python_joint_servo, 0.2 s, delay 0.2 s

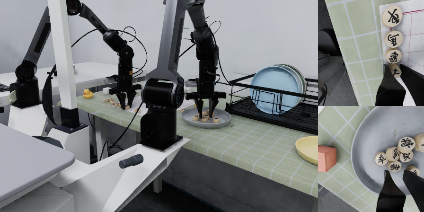R joints 6 111 -56 -1 38 -38, 318 -272 35, 0 0 -100, 68 -74 0, 32. L joints -36 119 -68 0 43 -114, 283 73 16, 0 0 -100, 95 -30 0, 23. Camera -567 -676 372, 79 54 -30, 57 -82 0
right.servo_j([0.113, 1.940, -0.976, -0.009, 0.663, -0.656])
right.gripper.move(0.032)
left.servo_j([-0.636, 2.078, -1.190, -0.001, 0.754, -1.998])
left.gripper.move(0.023)

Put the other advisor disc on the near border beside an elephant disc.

right.servo_j([0.110, 1.952, -0.970, -0.011, 0.645, -0.657])
right.gripper.move(0.031)
left.gripper.move(0.013)
